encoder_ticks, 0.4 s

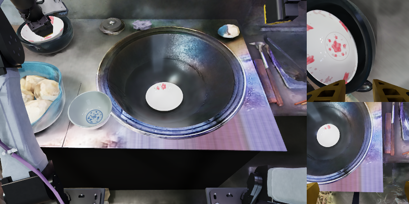R joints -12 76 98 -84 -6 -10, 272 -270 327, 49 1 -87, 0 -100 -1, 93. L joints 15 135 127 -57 -1 69, 539 379 126, 40 13 -91, -72 -56 -40, 25. Camera -64 0 544, 57 1 -82, 0 -100 -1
1909,2913,3165,1097,1977,1931,93,2216,3586,3491,1404,2035,2836,25

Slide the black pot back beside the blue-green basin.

1909,2913,3165,1097,1977,1931,93,2217,3589,3494,1380,2032,2839,26
